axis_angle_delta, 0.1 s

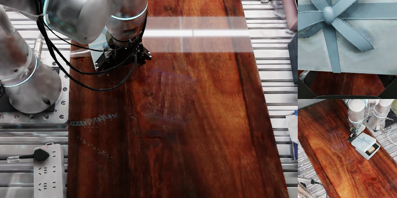R 272 60 24, -9 -2 -100, 95 28 -9, 96. Camera 358 -353 828, -1 37 -93, 100 0 -1

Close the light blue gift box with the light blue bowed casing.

position: 0.0 0.9 1.1; rotation: -0.01 -0.87 0.50 0.5; gripper: 9.6
